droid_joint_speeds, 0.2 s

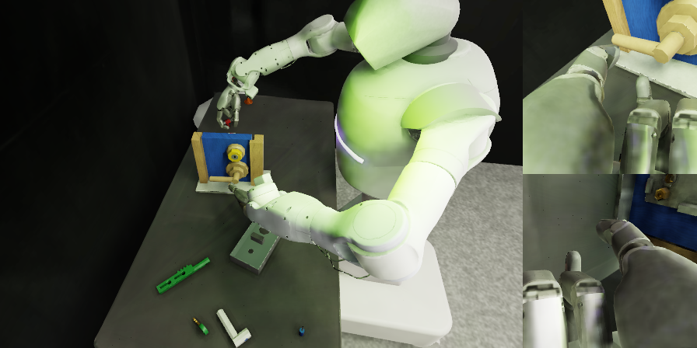R joints 82 -45 -9 56 -47 32 -8, 537 -257 85, -26 60 -75, -76 35 55, 32, tips -52 -70 199, -48 -108 198, -29 -73 101, -9 -76 96, 11 -84 87. L joints 77 -54 -12 93 61 -21 -17, 482 95 109, 58 -81 -1, -35 -24 -91, 33, tips -46 75 196, -46 117 195, -23 80 98, -2 81 92, 15 86 84. Camera 364 727 826, 4 -70 -72, -100 -5 0

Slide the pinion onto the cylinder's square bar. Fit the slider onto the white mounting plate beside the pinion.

[0.02, -0.14, -0.02, 0.15, -0.12, -0.18, -0.03, 0.64, 0.000, 0.000, 0.000, 0.000, 0.000, 0.000, 0.000, 0.000, 0.000, 0.000, 0.000, 0.000, 0.000, 0.000, 0.000, -0.03, -0.03, 0.05, 0.01, 0.15, -0.01, 0.00, 0.62, 0.000, 0.000, 0.000, 0.000, 0.000, 0.000, 0.000, 0.000, 0.000, 0.000, 0.000, 0.000, 0.000, 0.000, 0.000]
